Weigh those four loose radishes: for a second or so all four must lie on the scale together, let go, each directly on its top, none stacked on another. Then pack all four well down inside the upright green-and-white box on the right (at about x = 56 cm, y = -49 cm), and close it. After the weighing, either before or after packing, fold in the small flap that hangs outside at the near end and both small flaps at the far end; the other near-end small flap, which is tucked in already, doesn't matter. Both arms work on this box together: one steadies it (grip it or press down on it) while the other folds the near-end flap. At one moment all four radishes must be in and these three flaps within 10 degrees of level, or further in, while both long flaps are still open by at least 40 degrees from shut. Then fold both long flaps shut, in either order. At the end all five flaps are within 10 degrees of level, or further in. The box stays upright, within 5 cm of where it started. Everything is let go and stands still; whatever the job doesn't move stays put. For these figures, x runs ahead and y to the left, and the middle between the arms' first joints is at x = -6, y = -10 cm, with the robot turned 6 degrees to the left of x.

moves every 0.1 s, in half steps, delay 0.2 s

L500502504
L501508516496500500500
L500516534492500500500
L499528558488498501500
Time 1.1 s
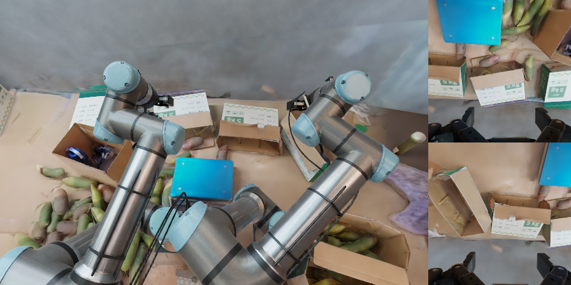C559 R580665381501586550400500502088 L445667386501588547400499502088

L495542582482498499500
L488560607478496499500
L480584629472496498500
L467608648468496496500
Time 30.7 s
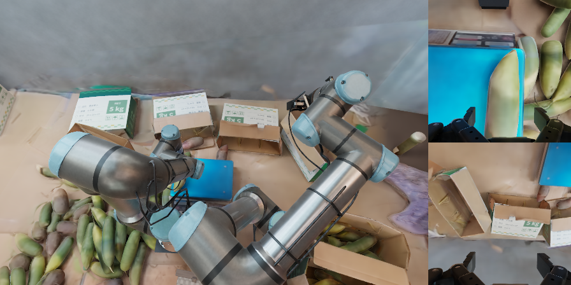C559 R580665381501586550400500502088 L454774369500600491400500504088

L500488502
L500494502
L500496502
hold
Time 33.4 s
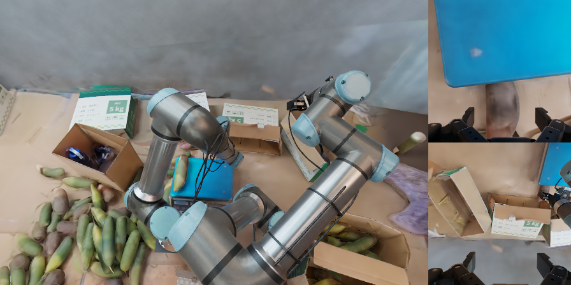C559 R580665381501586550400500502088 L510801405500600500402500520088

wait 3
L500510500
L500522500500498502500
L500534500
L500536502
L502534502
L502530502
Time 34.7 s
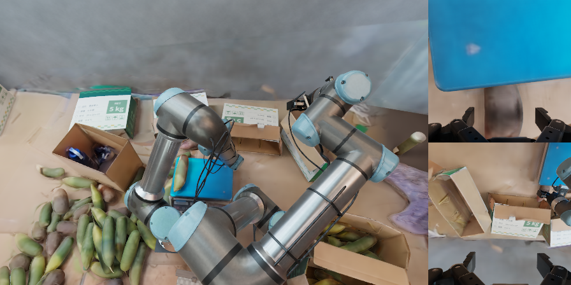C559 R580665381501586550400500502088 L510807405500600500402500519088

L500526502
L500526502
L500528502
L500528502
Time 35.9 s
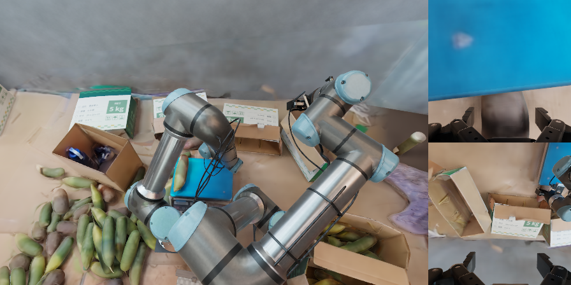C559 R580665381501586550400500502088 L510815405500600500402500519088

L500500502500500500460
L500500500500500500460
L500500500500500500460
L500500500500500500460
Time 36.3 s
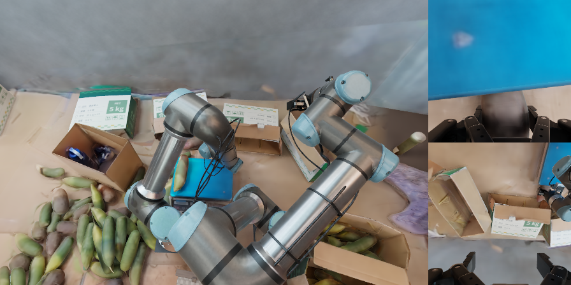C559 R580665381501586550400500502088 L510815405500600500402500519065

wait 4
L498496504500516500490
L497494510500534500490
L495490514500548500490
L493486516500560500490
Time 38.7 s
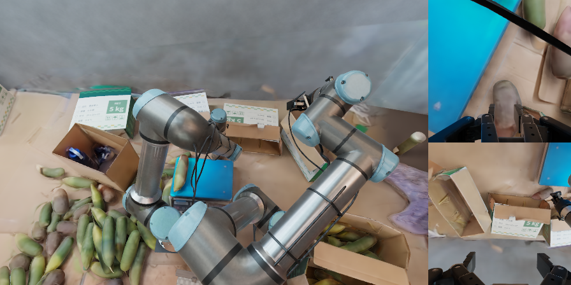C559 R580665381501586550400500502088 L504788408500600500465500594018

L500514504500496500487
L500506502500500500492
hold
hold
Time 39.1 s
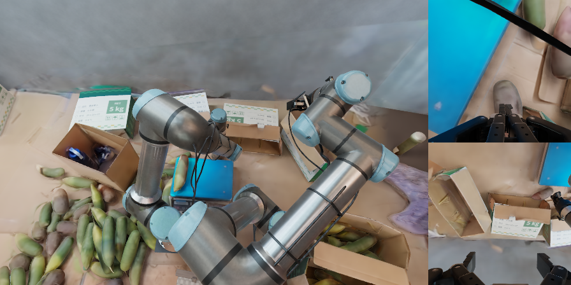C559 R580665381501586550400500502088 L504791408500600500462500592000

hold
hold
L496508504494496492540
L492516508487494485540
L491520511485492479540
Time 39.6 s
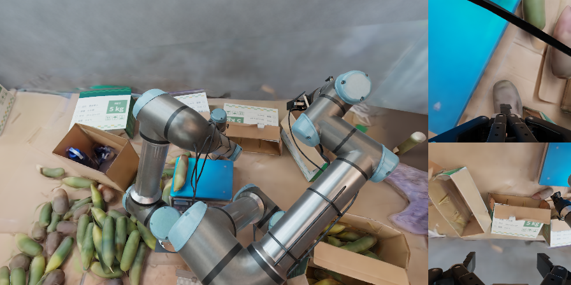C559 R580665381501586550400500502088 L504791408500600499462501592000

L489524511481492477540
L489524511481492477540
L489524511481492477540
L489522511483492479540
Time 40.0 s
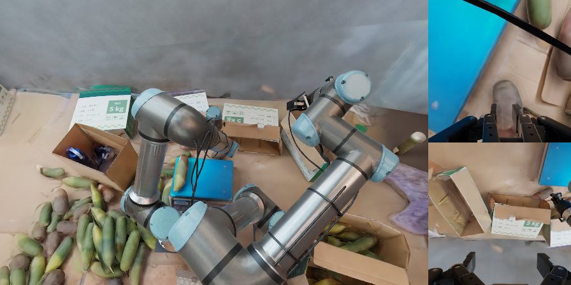C559 R580665381501586550400500502088 L503793410509599493459510591041

L491520511485494481540
L490518509485494483540
L492516508487494483529
L492516506487496485514
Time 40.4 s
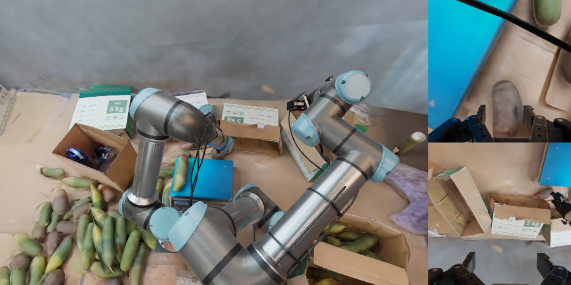C559 R580665381501586550400500502088 L502796411518597486458520589074

L492514506489496487507
L494512506489496487505
L494510504491496490500
L496510504491496490500
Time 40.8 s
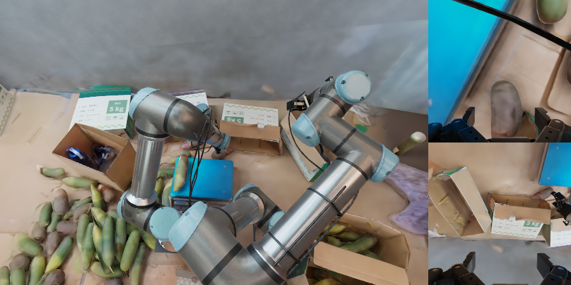C559 R580665381501586550400500502088 L501798412524595482458527587087

L496508502494496492500
L496508502494498492500
L496508502494498492500
L496508502494498492500
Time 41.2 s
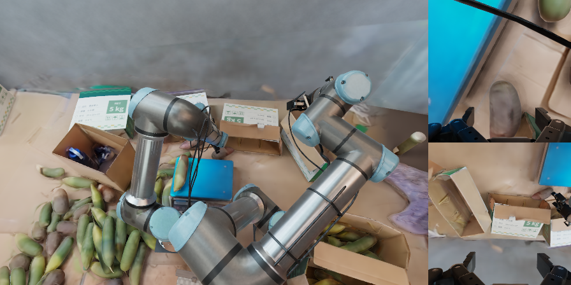C559 R580665381501586550400500502088 L501799413528594479458531585088

L496508502494498492500
L496506502494498494500
L498506502494498494500
L498506502496498494500
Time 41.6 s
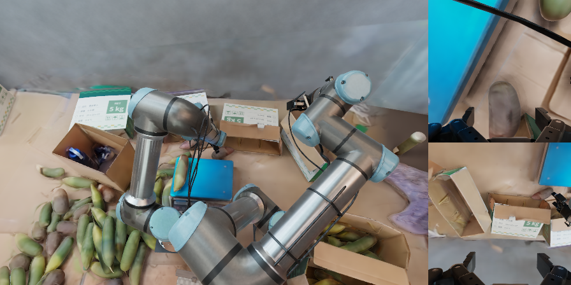C559 R580665381501586550400500502088 L500800413531592477458535584088

L498506502496498494500
L496506502496498494500
L496506502496498494500
L496506502494498494500
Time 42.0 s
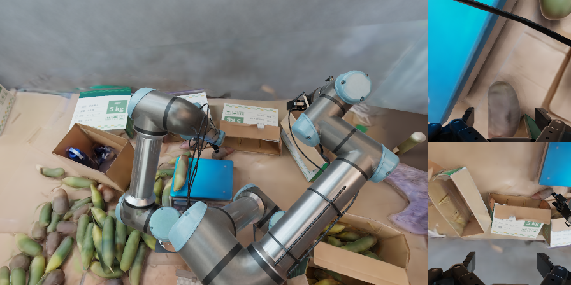C559 R580665381501586550400500502088 L500801413533591476458537583088

L498506502496498494500
L498504502
hold
hold
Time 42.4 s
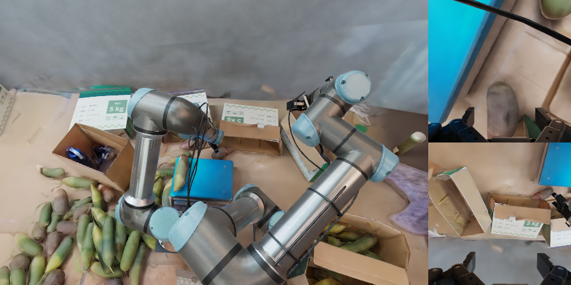C559 R580665381501586550400500502088 L499801414536590474459540582088

hold
hold
hold
hold
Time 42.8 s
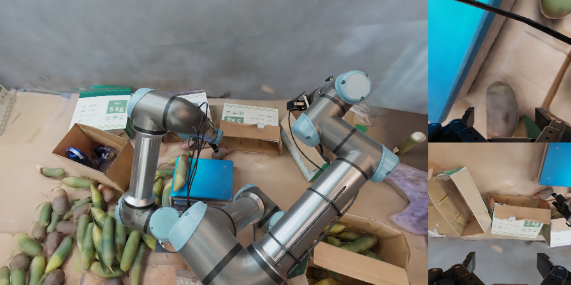C559 R580665381501586550400500502088 L499802414536589474459541581088

L506510494500498500500
L511520489500496500500
L515528485500494500500
L517528485500494500500
L515528487
L513526489
L511526489
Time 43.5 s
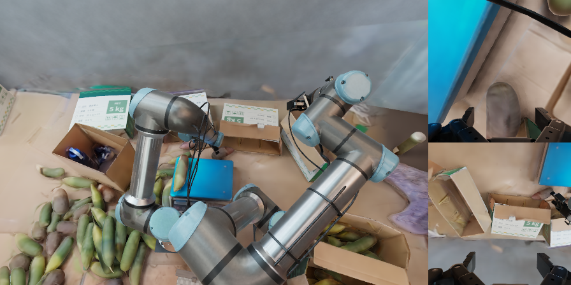C559 R580665381501586550400500502088 L501805412537589475457541581088

L512526491
L512526491
L512526491
L510524491
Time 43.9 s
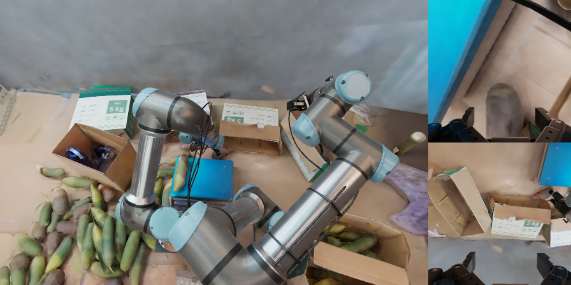C559 R580665381501586550400500502088 L502808411537589475456541580088

L510524491
L510524491
L510524491
L512526491
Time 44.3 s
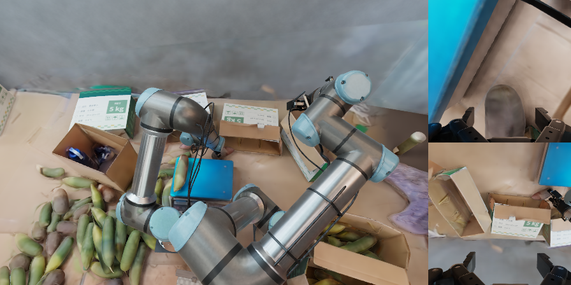C559 R580665381501586550400500502088 L503811411537589475456541580088

L512526493
L508520494
L506512496
L504506498
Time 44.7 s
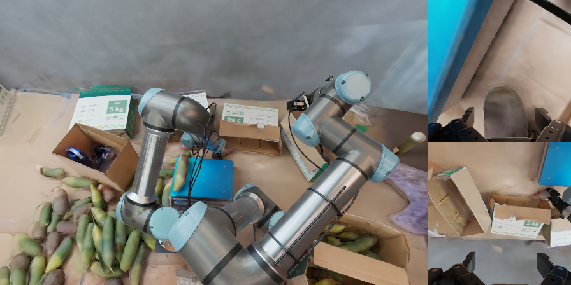C559 R580665381501586550400500502088 L505814410537589475456541580088

L502502500500500502460
L502500500500500502460
L500500500500500502460
hold
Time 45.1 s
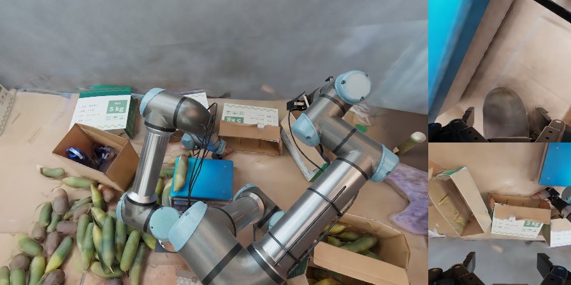C559 R580665381501586550400500502088 L505814409537589475456541580088

L500498500500500500460
L500498500500500500460
L500498500500500500460
L500498500500500498460
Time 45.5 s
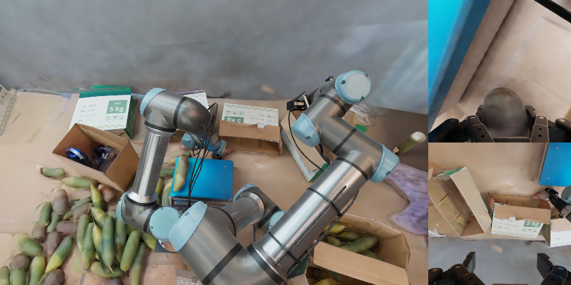C559 R580665381501586550400500502088 L505815409537590475456540580061

L500498502500500498460
hold
hold
hold
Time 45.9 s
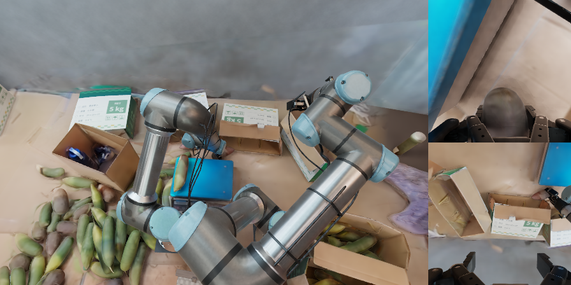C559 R580665381501586550400500502088 L505814409537589475456541580061

hold
L504500496498492504490
L505498490496486506490
L505496488494482506490
L507496486494478508490
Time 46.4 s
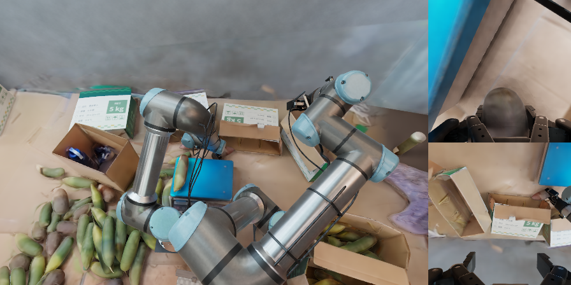C559 R580665381501586550400500502088 L505814409537589475455541579061

L505498486492476508490
L505500486492474508490
L505500488492476508490
L505500488492476508490
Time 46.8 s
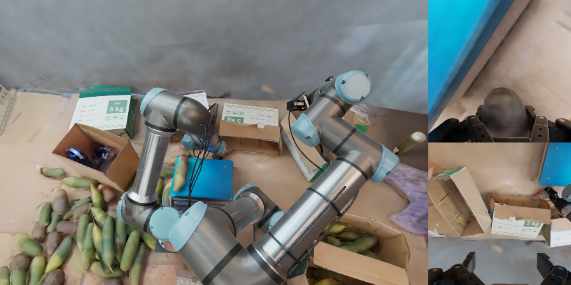C559 R580665381501586550400500502088 L506814408537590476446542573061

L505500488494478506490
L505500490494480506490
L505500490494482506490
L503500490494484506490
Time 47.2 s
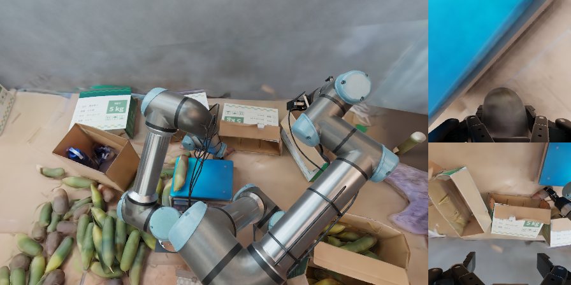C559 R580665381501586550400500502088 L506814406536590477438542566061

L504500492496484506490
L504500492496488504490
L504500492496488504490
L502502492496488504490
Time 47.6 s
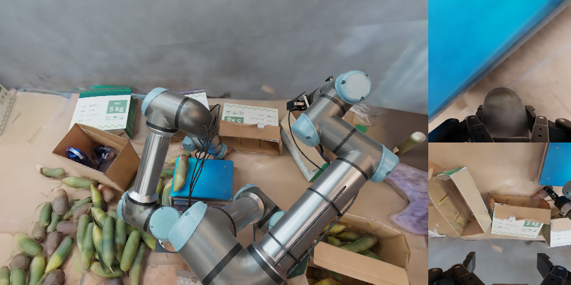C559 R580665381501586550400500502088 L507814406536591477433542561061

L502502492496486504490
L502502492496486506490
L501502490496486506490
L501502490496486506490
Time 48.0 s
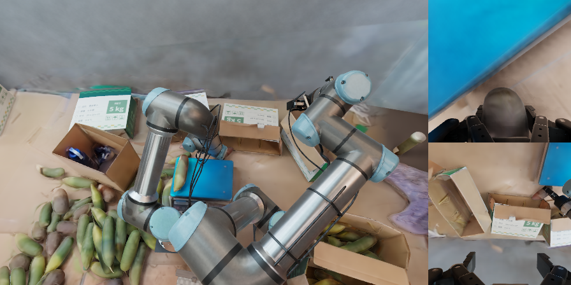C559 R580665381501586550400500502088 L507814405536591478429542557061

L501502490496486506490
L502500492496488504527
L502500494498492504527
L502500496498496502527
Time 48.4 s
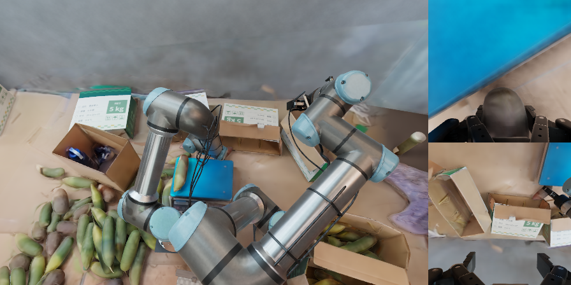C559 R580665381501586550400500502088 L507814404535591479425541552061

L500500498498498502527
L500500498500498500527
L500502498500500500511
hold
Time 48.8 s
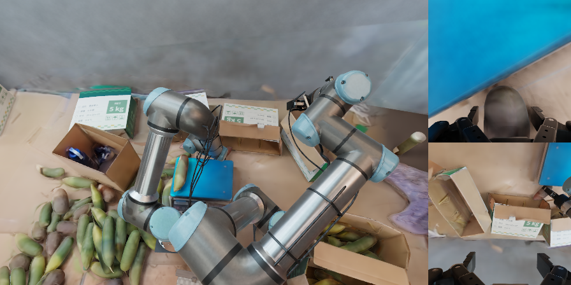C559 R580665381501586550400500502088 L508814403535591479424541550088

hold
hold
hold
hold
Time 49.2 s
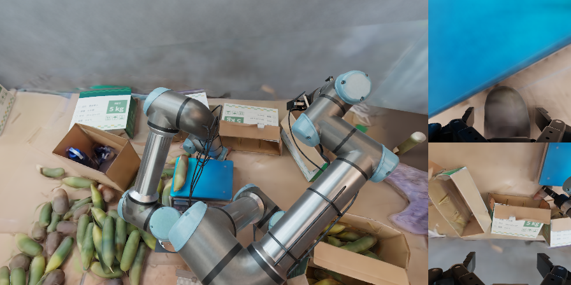C559 R580665381501586550400500502088 L508814403535591479424541551088

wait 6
L505500512511496513500
L509502523522494525500
L514504533532492536500
L517502543539492544500
L516502541536492540500
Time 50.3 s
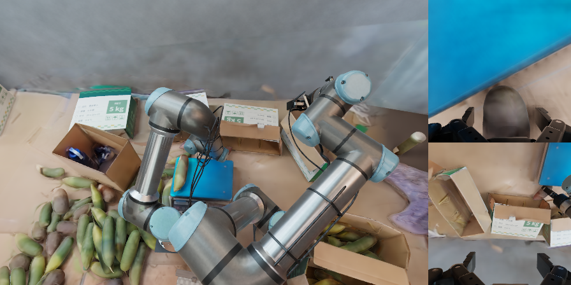C559 R580665381501586550400500502088 L508815405529594484421533551088

L516500539532494536500
L512498529524496525500
L509496519515498515500
L507496512508498508460
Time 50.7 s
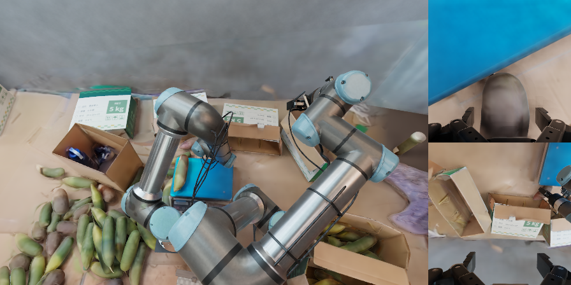C559 R580665381501586550400500502088 L510815409513599498416512552088

L504496506504500504460
L502496504502500502460
L502496502
L500498502502500500460
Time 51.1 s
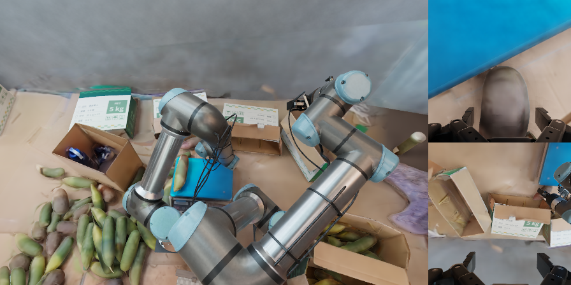C559 R580665381501586550400500502088 L510815411510600502415507552078

L500498500502500500460
L500498500500500500460
L500500500500500500460
hold
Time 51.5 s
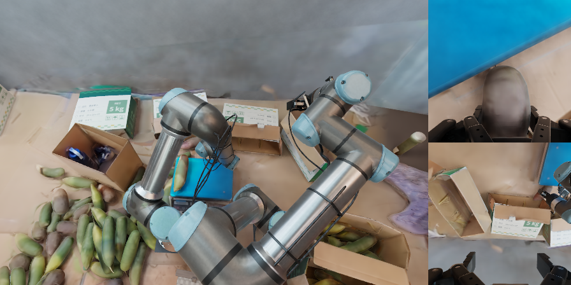C559 R580665381501586550400500502088 L510815411509600502415507552066

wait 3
L492492500500514500490
L484484499500528500490
L476472499500542500490
L470462500500552500490
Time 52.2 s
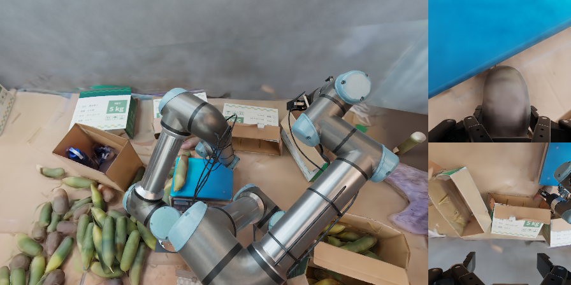C559 R580665381501586550400500502088 L510815411509600502416507555066

L466456500500560500490
L464452500500564500490
L464450500500566500490
L462450500500566500490
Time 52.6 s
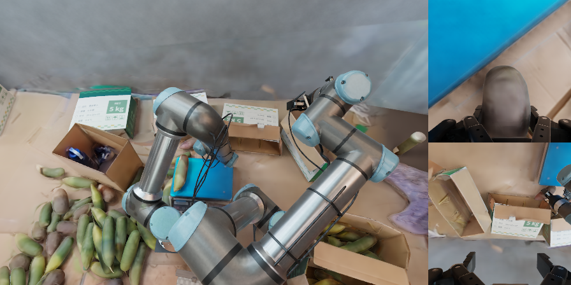C559 R580665381501586550400500502088 L507810411509600500431507572066

L462450500500566500490
L462450500500566500490
L462448500500566500490
L462448500500566500490
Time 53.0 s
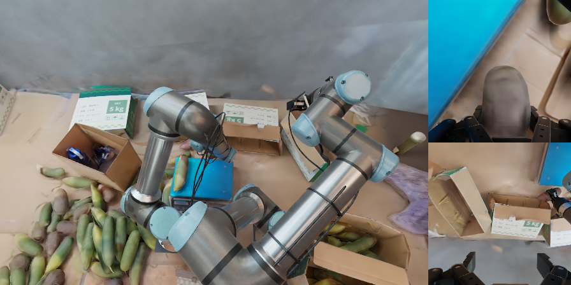C559 R580665381501586550400500502088 L502804411509600497453507588066

L462446502500564500490
L460444504500560500490
L456428507500544500490
L452412509500526500490
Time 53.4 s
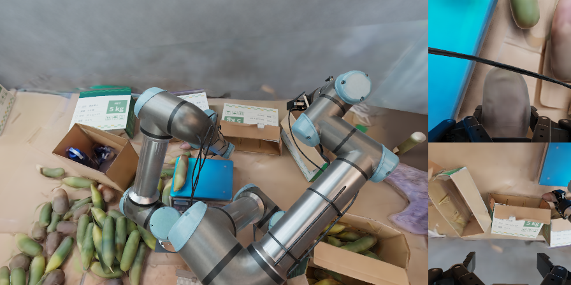C559 R580665381501586550400500502088 L498798411508600495479507597066

L448392509500514500490
L445376511
L456400509
L470428506
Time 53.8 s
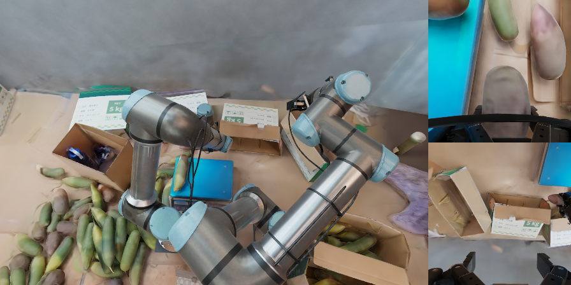C559 R580665381501586550400500502088 L492787412507600493490507599066

L482458503
L490478501
L496492500
hold
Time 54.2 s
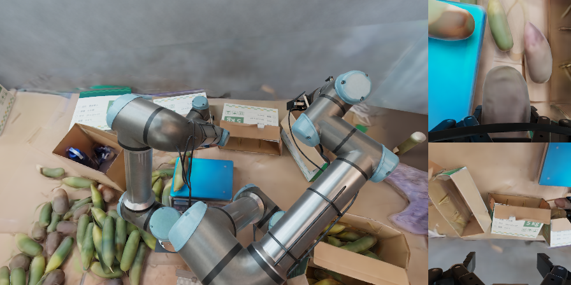C559 R580665381501586550400500502088 L488778413507600493490507599066

L502506500
L504508500
L504508500
L504508500
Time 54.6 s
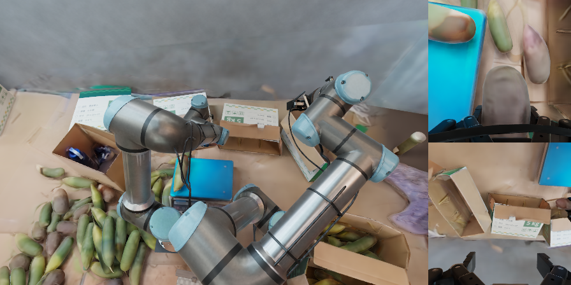C559 R580665381501586550400500502088 L488777413507600494490507599066

L502506498
L500504498
hold
hold
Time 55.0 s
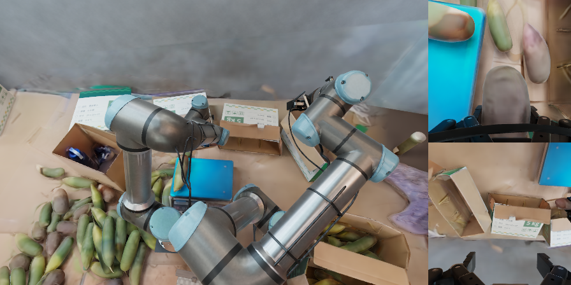C559 R580665381501586550400500502088 L488778413507600494490507599066

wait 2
L502498496500502500490
L511498483500512500490
L522498463502528500490
L534500438502548500490
L545500411502566500490
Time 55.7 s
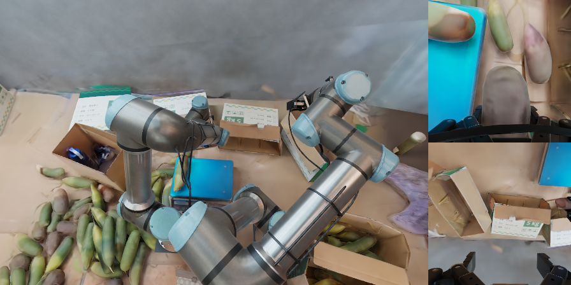C559 R580665381501586550400500502088 L489778411507600493493507599066

L549502387502584500490
L552502365502600500490
L547504349502612500490
L540506337502622500490
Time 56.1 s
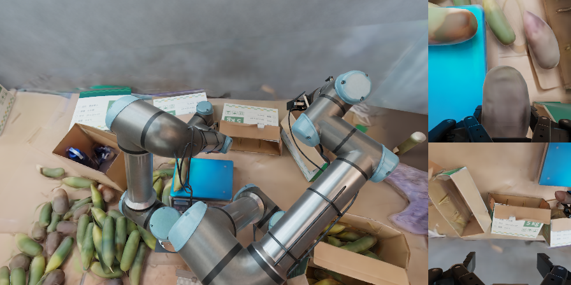C559 R580665381501586550400500502088 L494779400505600492522507597066

L530508332502628500490
L518510333502630500490
L506512337500630500490
L495512346500626500490
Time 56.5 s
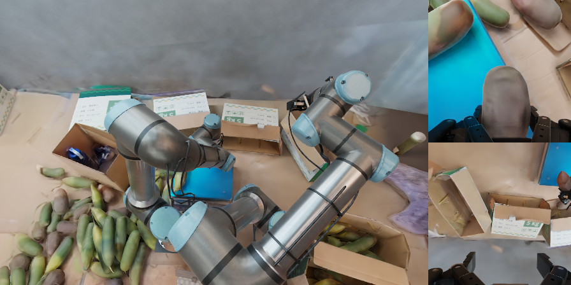C559 R580665381501586550400500502088 L499779380500600491567506574066

L486514359498618502490
L479514375498608502490
L476512395498594502490
L475510417498576500490
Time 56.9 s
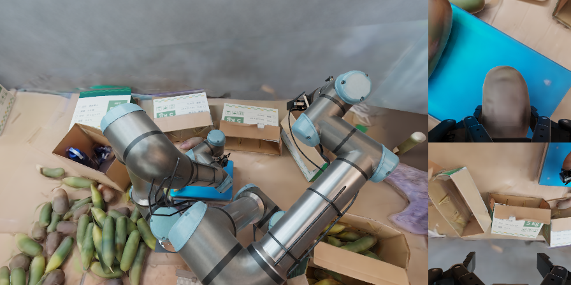C559 R580665381501586550400500502088 L498781362496600492595507531066

L480508441498556500490
L488504463500536500490
L493502480500520500490
L497500490500510500490
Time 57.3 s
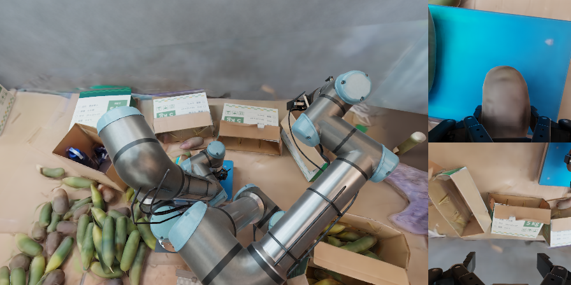C559 R580665381501586550400500502088 L496782352493599493600507501066

hold
hold
hold
hold
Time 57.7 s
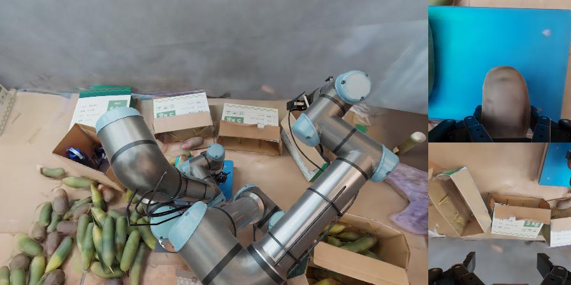C559 R580665381501586550400500502088 L495782351493599493600507497066

L500512500
L500524500
L500536500
L500540500
L500536500
L500530500
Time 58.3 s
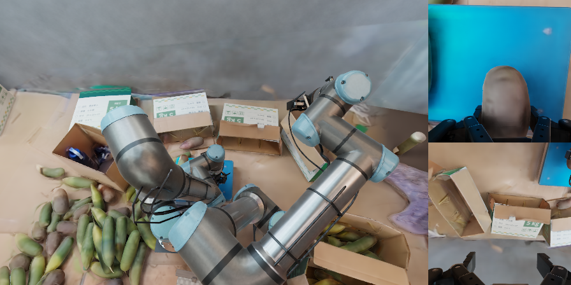C559 R580665381501586550400500502088 L495785351493599493600507497066

L500524500
L500520500
L500514500500500500518
L500510500500500500518
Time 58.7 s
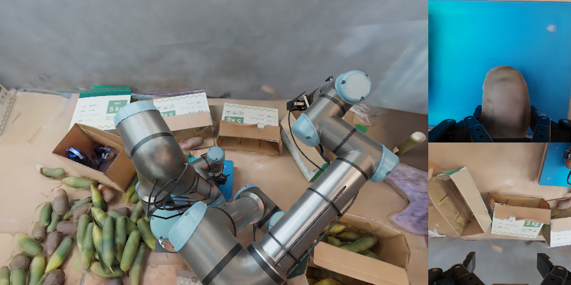C559 R580665381501586550400500502088 L495789351493599493600507497066

L500506502500500500518
L500504502500500500518
L500502502500500500518
hold
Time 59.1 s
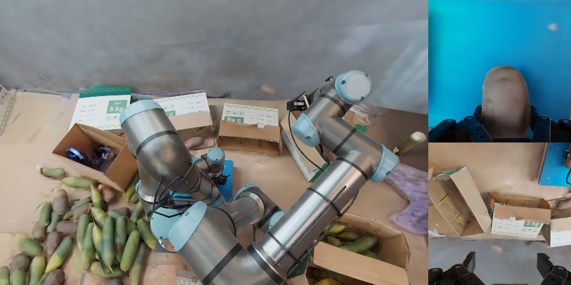C559 R580665381501586550400500502088 L495790351493599493600507497081

hold
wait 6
L500464498
L500430498
L500396498
